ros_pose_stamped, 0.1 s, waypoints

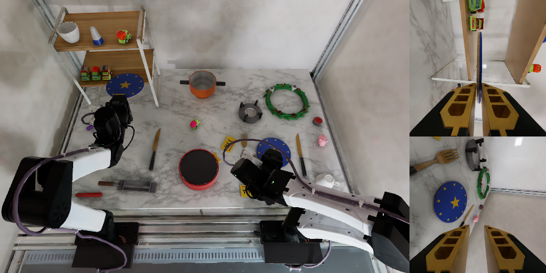R 229 -250 135, 81 -41 -43, 38 -19 90, 21. L 429 274 204, 99 6 -12, 12 0 99, 6. Camera -109 -6 850, 50 -1 -86, -1 -100 1
right_pose: {position: {x: 0.2291, y: -0.2498, z: 0.1346}, orientation: {x: 0.719, y: 0.443, z: 0.281, w: 0.456}}
right_gripper: {position: 0.0207}
left_pose: {position: {x: 0.4289, y: 0.2742, z: 0.2042}, orientation: {x: 0.517, y: 0.542, z: 0.485, w: 0.453}}
left_gripper: {position: 0.0058}

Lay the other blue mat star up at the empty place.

right_pose: {position: {x: 0.2290, y: -0.2505, z: 0.1356}, orientation: {x: 0.721, y: 0.442, z: 0.280, w: 0.454}}
right_gripper: {position: 0.0217}
left_pose: {position: {x: 0.3889, y: 0.2746, z: 0.2042}, orientation: {x: 0.523, y: 0.548, z: 0.476, w: 0.446}}
left_gripper: {position: 0.0006}
